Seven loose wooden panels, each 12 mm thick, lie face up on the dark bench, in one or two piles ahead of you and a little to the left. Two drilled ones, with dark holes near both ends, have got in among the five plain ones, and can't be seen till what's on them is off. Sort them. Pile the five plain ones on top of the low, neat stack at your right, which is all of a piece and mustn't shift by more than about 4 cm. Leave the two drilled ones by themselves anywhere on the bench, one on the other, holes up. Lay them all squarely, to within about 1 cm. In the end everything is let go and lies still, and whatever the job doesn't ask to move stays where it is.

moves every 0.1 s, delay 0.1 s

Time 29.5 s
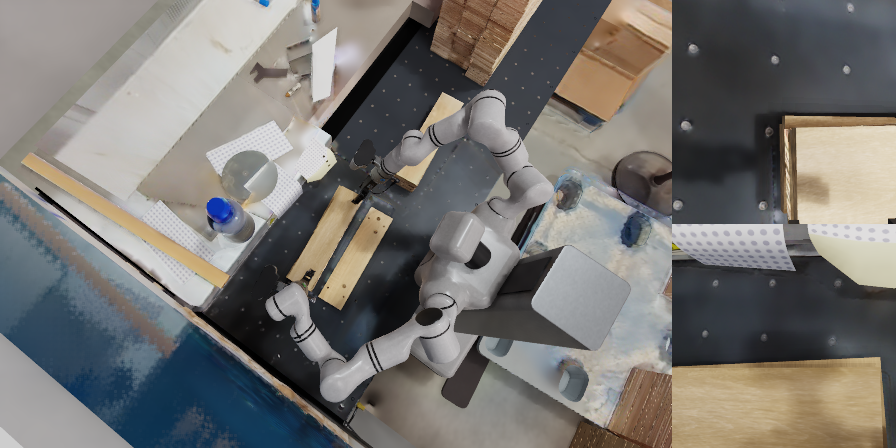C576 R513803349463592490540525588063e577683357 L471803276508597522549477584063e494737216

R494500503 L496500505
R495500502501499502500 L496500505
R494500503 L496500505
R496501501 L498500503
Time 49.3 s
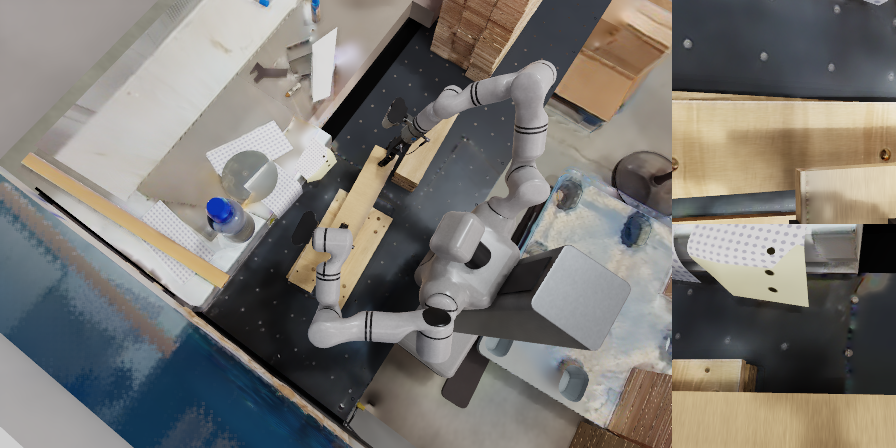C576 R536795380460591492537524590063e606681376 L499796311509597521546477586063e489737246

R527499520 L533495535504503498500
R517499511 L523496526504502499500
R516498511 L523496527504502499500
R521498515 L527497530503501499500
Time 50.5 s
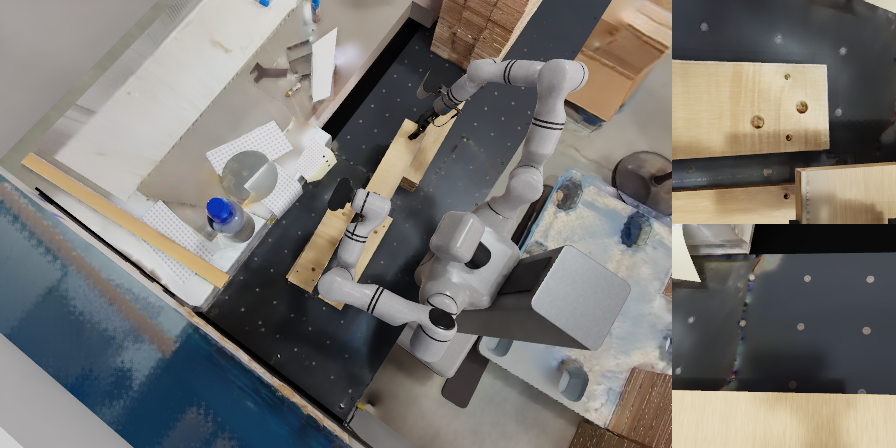C576 R562795405461592494539522589063e625685380 L524796337511596525547472584063e497738272

R526499517 L533496532503502498500
R516499509 L524496524503502498500
R515500509498502500500 L523496523503501499500
R519499512 L526497527503501499500
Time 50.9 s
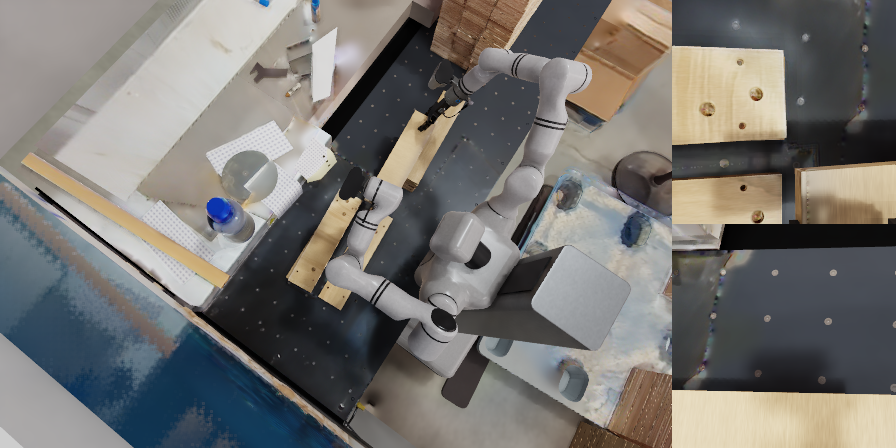C576 R571795413461592495540522589063e627687381 L532796345512596526548471583063e502737279

R525500517 L533496532503502498500
R515500508 L524497522503501498500
R514500507 L523497522503501499500
R518500511 L526497526
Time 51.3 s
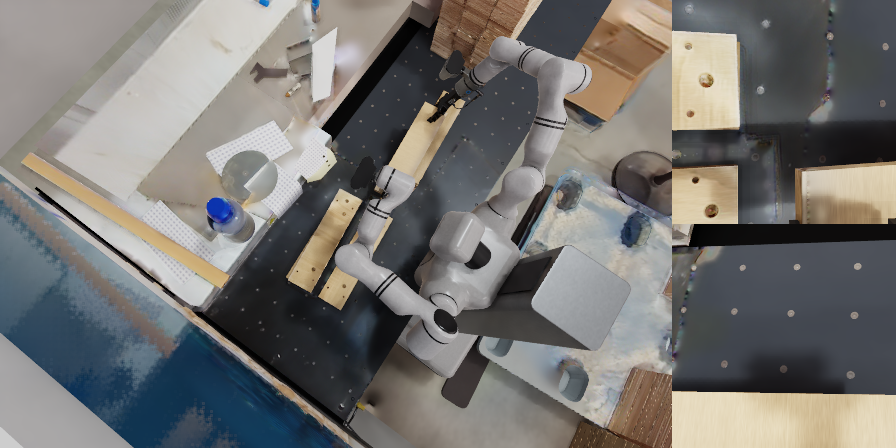C576 R580795422461592496541521589063e628689383 L541796354513595528548469582063e508735287

R524501517 L533496531503502498500
R515501508 L524497522502502498500
R514503508498501501500 L523498522
R517503512 L527499526503500499500
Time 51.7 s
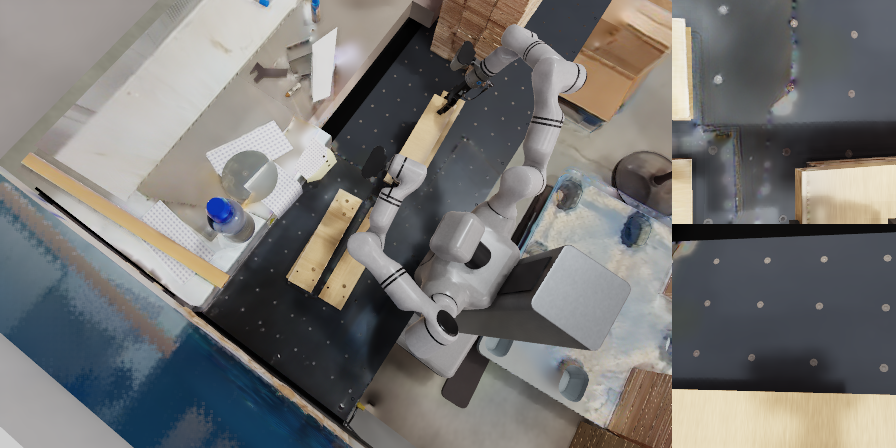C576 R589795430461592496541521589063e628694386 L549796362514595528549469582063e516733293

R522504515 L532499529504501498500
R519511512 L529505525503502498500
R516517510 L525511524
R508519501497500500500 L518513515
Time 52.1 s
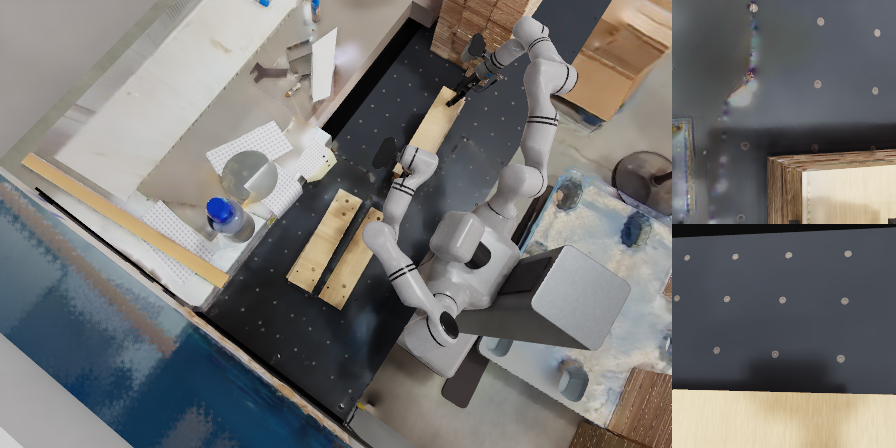C576 R598797438461592498542520589063e628701390 L558798371514594530549467581063e524732298

R500517494497500500500 L511511508
R498509497497499501500 L503505500
R500503502497499502500 L499499496
R501500503 L496497492e484498493
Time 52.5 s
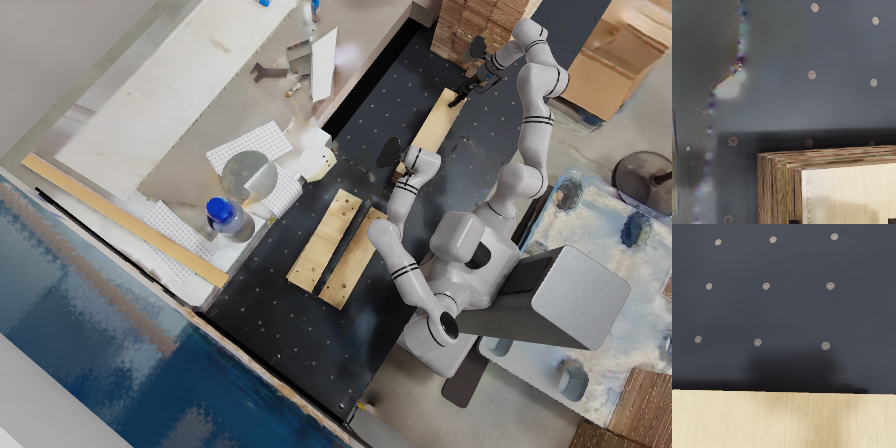C576 R600802440461592496542522588063e628708393 L560802372515594531549466580063e527734299

R504500504500500500500 L493497491e485495493
R502496502 L495492495
R501491500 L497489499
R503483499501501499500 L501483498
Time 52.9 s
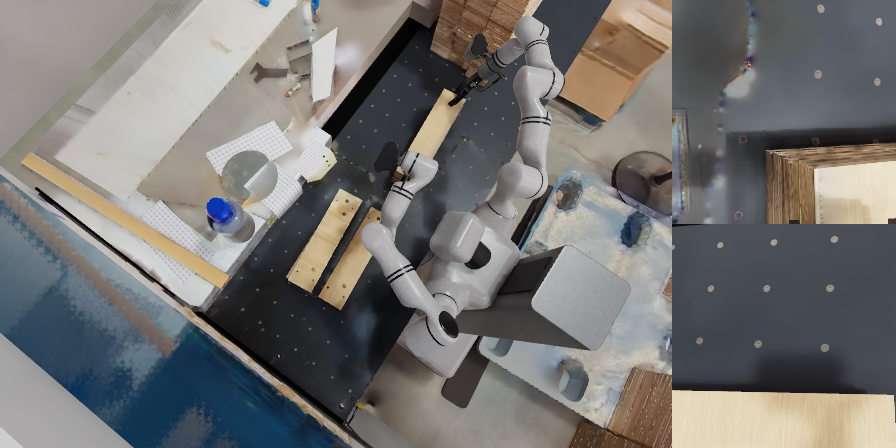C576 R601801441460592495541523588063e628711394 L559801370516594531549465580063e522733297

R505478499 L504477497
R505478500502501499500 L505478497
R507482499e506481491 L505481497
R505489499 L503489498
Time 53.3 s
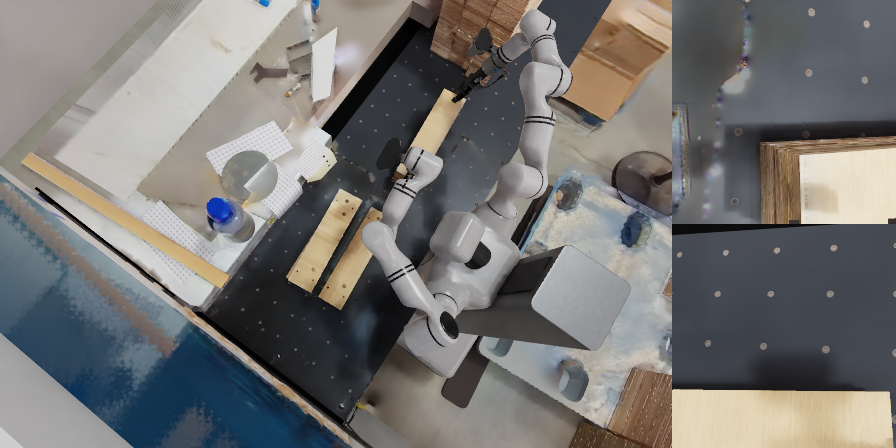C576 R602794440461592496542521588063e628705392 L560793368516594531549465580063e522729297

R503495500e502493496 L501495500
R502499500
hold
Re501495498
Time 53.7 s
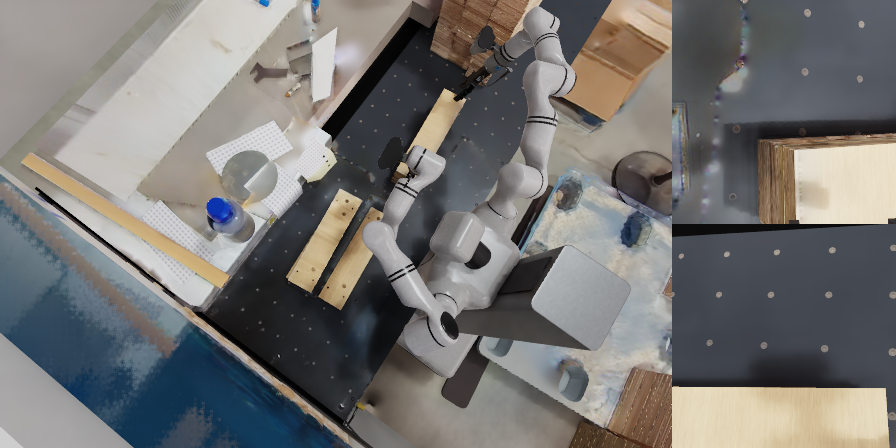C576 R603792440462592497543521588063e629704391 L561792368516594531549465580063e523728297

Re501495498
Re500495498
Re500495498
Re500495498
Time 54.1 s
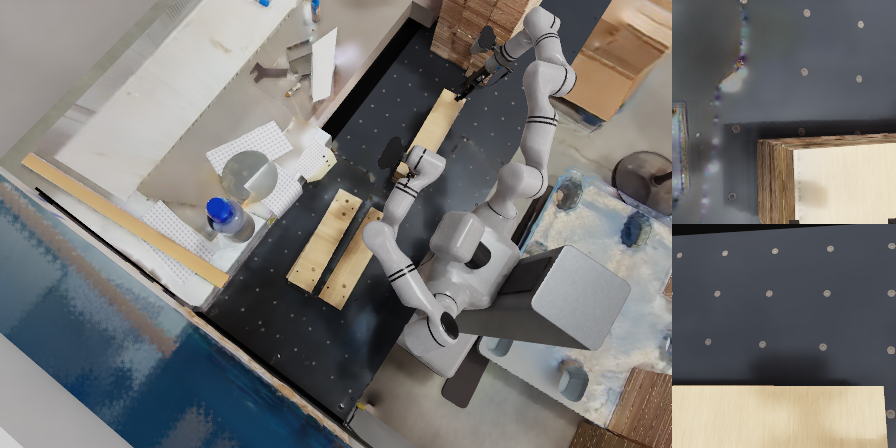C576 R603792440462592497543521588063e629703391 L561791368516594531549465580063e522728297

Re501495498
R494500495501500499500e500486494 L495499494
R491500489e500479490 L489499489
R480497483 L480500482
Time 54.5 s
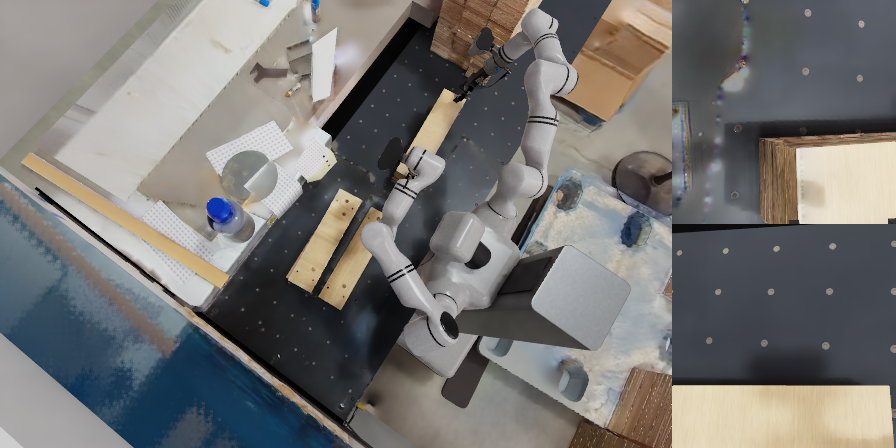C576 R602793438463593497543520588063e629701390 L560791367516594532549465580063e521728296

R475497480500499499500 L475501476499499500500
R478497482 L477501480
R477497483500499499500 L477501480
R476498480 L475501477499499501500
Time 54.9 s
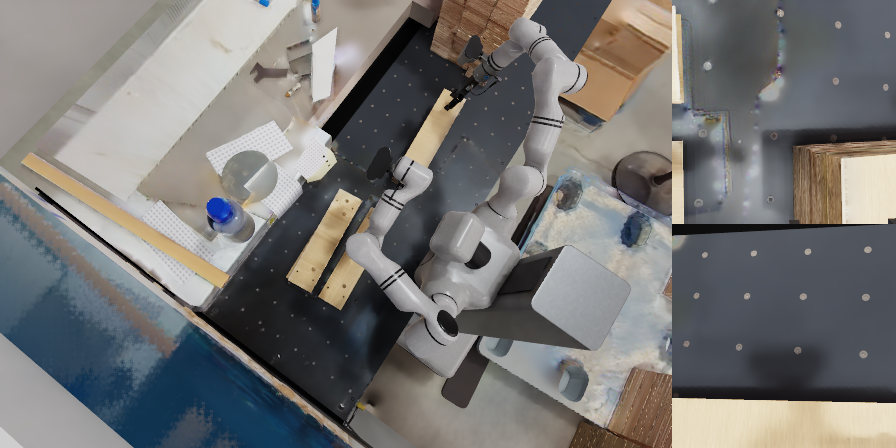C576 R594793430464593496543520588063e629693385 L552791359516594531549465580063e512730290

R471498476500498499500 L472502474
R483498486 L483501485
R482498487 L482501484
R479499482500500499500 L479500479499499500500
